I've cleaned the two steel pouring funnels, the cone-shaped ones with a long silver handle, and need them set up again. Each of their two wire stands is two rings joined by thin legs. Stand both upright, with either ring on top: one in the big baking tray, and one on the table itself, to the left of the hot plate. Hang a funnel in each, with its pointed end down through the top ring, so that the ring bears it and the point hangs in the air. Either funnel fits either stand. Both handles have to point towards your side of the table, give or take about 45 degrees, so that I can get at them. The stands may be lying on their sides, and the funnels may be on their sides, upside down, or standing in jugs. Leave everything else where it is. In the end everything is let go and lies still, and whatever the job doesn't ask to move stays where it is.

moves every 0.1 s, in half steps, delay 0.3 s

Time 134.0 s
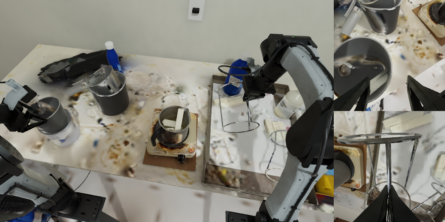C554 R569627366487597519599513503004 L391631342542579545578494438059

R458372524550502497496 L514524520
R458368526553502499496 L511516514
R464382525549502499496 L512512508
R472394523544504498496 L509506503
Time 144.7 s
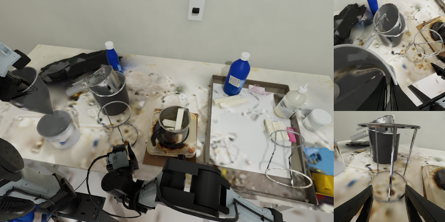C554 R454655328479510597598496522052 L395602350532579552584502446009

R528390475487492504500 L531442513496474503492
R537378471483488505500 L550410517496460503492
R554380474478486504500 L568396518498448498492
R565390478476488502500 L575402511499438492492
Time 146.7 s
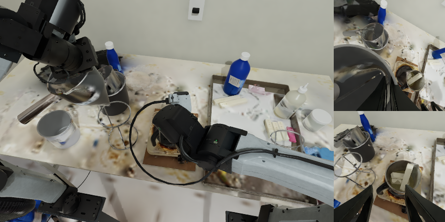C554 R504615333482558580598510515052 L448582350502576564592473529009

R580480524480508504500 L470524512523442504492
R576476525482508503500 L468526514522450508492
R575472523485506505500 L468520516517462513492
R575476521487504504500 L469514518511472518492
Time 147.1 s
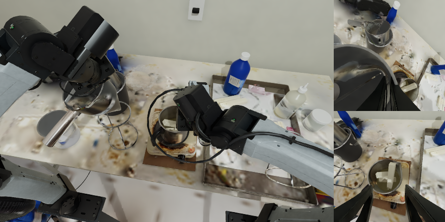C554 R517616339490568572599510504052 L452589348491574567580465549009

R575480519486504502500 L467508518510480521492
R574480517489504504500 L466504516508484523492
R572476517491502506500 L466502512506486523492
R574478517491502506500 L465498510506486523492
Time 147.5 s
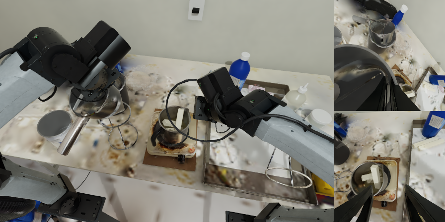C554 R532617345496576565599511494052 L453592349486572568573461556009

R575478513491502506500 L465498510506486523492
R573478511493500505500 L465498510506488523492
R565482509495498505500 L463496509506488523492
R543484504496496503500 L465494506506488521492
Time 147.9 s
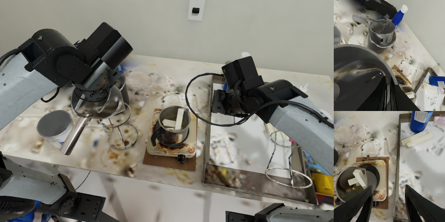C554 R546617348498581559598513485052 L453593349486572568573461556009

R533482502498494502500 L468494504506490519492
R527480503500494502500 L474494503505492515492
R529480505500494502500 L480492504504494509492
R527482505 L486494502503496506492
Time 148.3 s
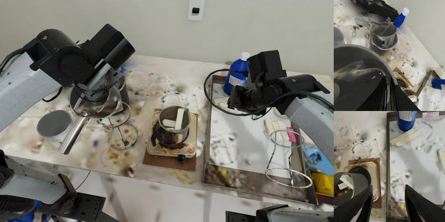C554 R557617349499583555597514480052 L451594350480571568573465558009

R521482504502494502500 L492496501
R515480503504494501500 L496498503
R515480505504496501500 L500498500
R513480506504496499500
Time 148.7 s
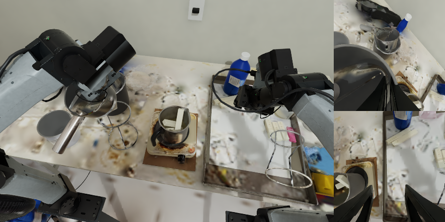C554 R562617348498585553597515479052 L449593350475568569574467559009

R515480505504496499500
R513478506504496499500
R507478507506496499500
R501480508506494499500
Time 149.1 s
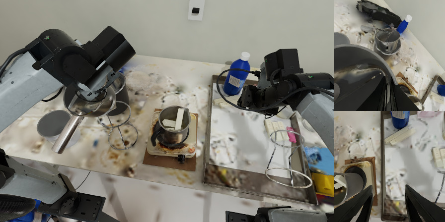C554 R565617348498585552596516479052 L449593351475568569573467560009

R499480508506494499500
R499480508506496499500
R499480508506496499500
R499482506506496499500
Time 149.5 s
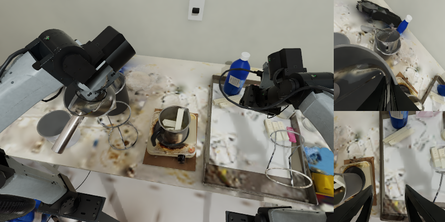C554 R566617348497585552596516479052 L449593351475568569573467560009

R501490504
R500496502
hold
hold
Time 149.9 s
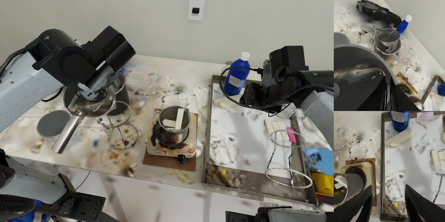C554 R566615349497584554597516481052 L449593351475568569573467560009

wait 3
R528498495501502504500 L502528512492498501492
R555500488499504508500 L504556524484494503492
R574502482500504510500 L506578533478492504492
R573504475498500511500 L509596537474490503492
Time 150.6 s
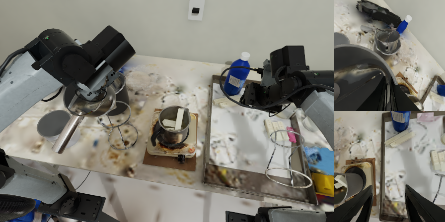C554 R566615349496584554597516481052 L449593351475568569573467560009

R563506468498494511500 L512602534472492501492
R559508465498492511500 L512598530471492499492
R558510463498492513500 L511598528471490499492
R558512461500492512500 L509598527471490499492
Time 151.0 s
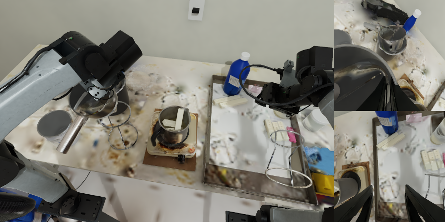C554 R582615348496584554594521474052 L449604357467574559570477567009

R552514462500492512500 L508592521473490499492
R550518460502494512500 L504582513475492498492
R549522459502494514500 L501570508477494498492
R547528459502496514500 L501560504478494500492
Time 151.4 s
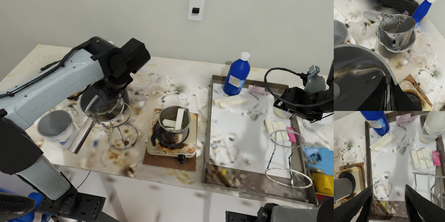C554 R596615342495583556593525472052 L450617363463579549566485573009

R542536450504496513500 L498550498480496500492
R537540445506498513500 L499538494484496499492
R530536444508500513500 L501530494487496496492
R518524454512498508500 L501530494487496496492
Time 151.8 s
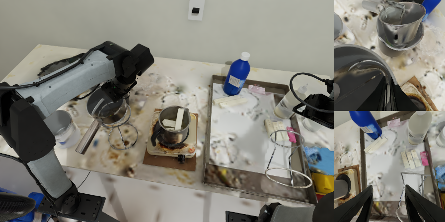C554 R608615336495580559591528470052 L451625366461582542565492576009

R506516464513496506500 L501528492489496496492
R505518459517500503500 L501528492489496494540
R513524449520504500500 L501528492489496494540
R512538441524508500500 L503528491489496494529
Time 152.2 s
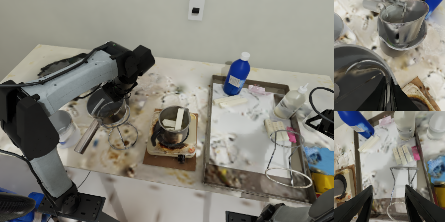C554 R616621328494579561588533467052 L451625366460582541565493576009

R506548442526508497500 L504526491491498496500
R499548451526506497500 L506520491491498496500
R493552461528504499500 L510502486493498497500
R488556468530504499500 L513484481
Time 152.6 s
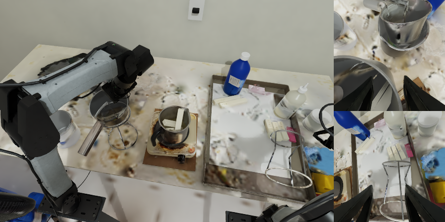C554 R620627317499574568585536462052 L450627367460583539564494577048

R484550479526502499500 L513474481
R480534491524498500500 L519444491504504499500
R484520501522496498500 L524424498506510501500
R484514503518496499500 L520430500506510501500
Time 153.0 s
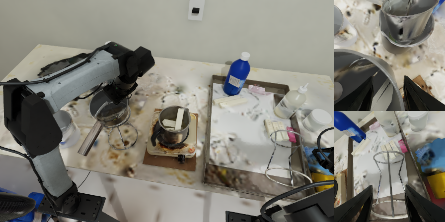C554 R620637308504567574582541459052 L451627365461585536562495578048

R482508503513496502500 L501438518507516505500
R483502505511496502500 L480448536506520509500
R483500505509496503500 L475448553508526511500
R482502503507498505500 L461442566510528512516
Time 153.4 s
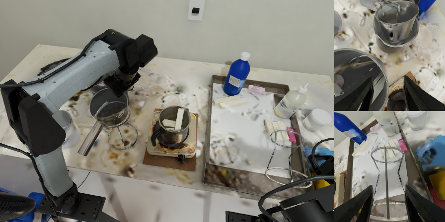C554 R620640308505562578583542462052 L455617367466584541564489576048

R482504501505498505500 L456440571513530514516
R482504501505498505500 L458442569513532516508
R484504501505498505500 L453438567513534516500
R488502502 L451436564513536516500
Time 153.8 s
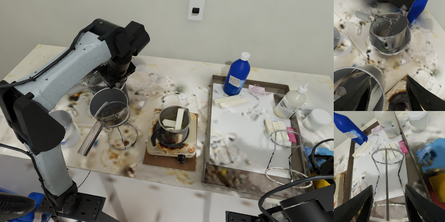C554 R620640308505561579583542463052 L450611374467583546571490569064

R494500501 L448434562515536516500
L445434555515540516500
L443428547515544514500
L437428536515552514500
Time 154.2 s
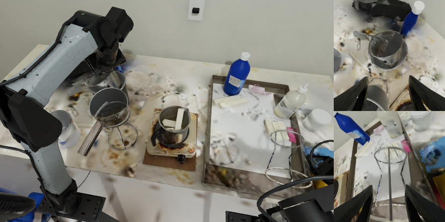C554 R618640308503559581583544465052 L440607384468580551580494560064

L434436526511556514500
L440452515509562515500
L451462511509566515500
L466474502508570513500
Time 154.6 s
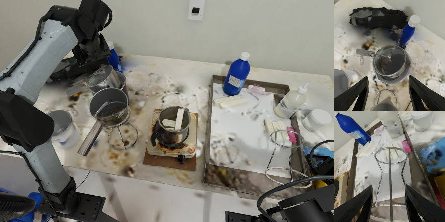C554 R618640308503559581583544465052 L428602390473578557589498545064

L475478498510572510500
L485482497514572508500
L491486494516574507500
L495490495518574507500
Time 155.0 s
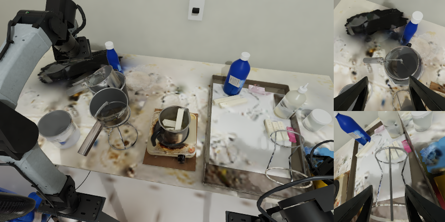C554 R618640308503559581583544465052 L417604389485580558598503520064

L499492496519574507500
L500494498521572506500
L500498498523572506500
L498498502525570506500
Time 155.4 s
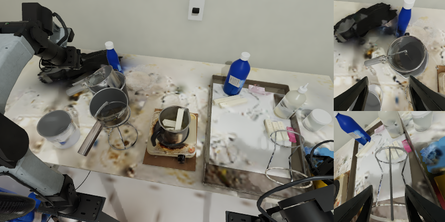C554 R618640308503559581583544465052 L411609385502581558600503492064

L499494506527566505500
L502488510527558505500
L505492515525550506500
L505498517521542504500
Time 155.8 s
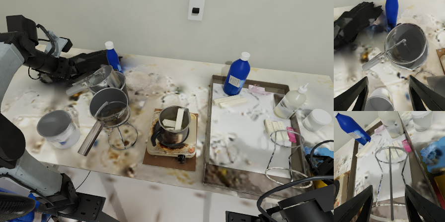C554 R618640308503559581583544465052 L407615383519580557594503466064

L503502518519534503500
L503500516517528503500
L501498514517526503500
L501498514516524501500
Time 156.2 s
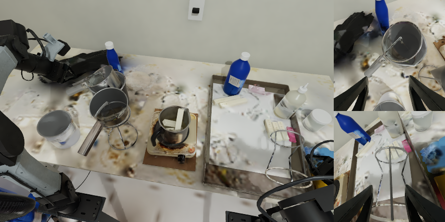C554 R618640308503559581583544465052 L405617384528577557586506450064

L499500514516524501500
L502496512514520501500
L506492511514516501500
L510488510512514500500
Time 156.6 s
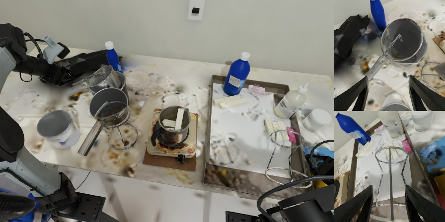C554 R618640308503559581583544465052 L404619385532576556582508443064

L508486511512510500500
L508486511512508500500
L506486509510508500500
L505488507510506500500
